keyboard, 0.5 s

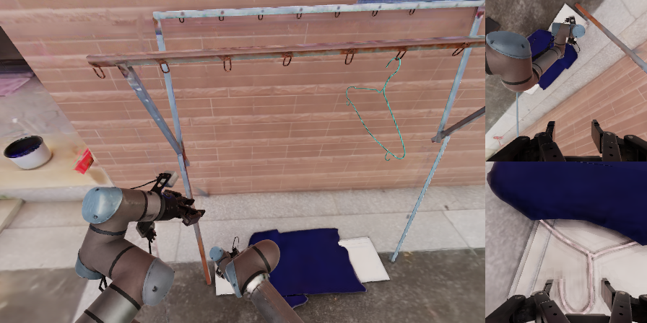R -68 1520 542, 29 95 11, 35 0 -94, 65. L -157 627 407, 49 74 46, -68 0 73, 52. Camera 1572, -1 72 70, 100 1 0

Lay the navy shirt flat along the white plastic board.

R> r6 z3
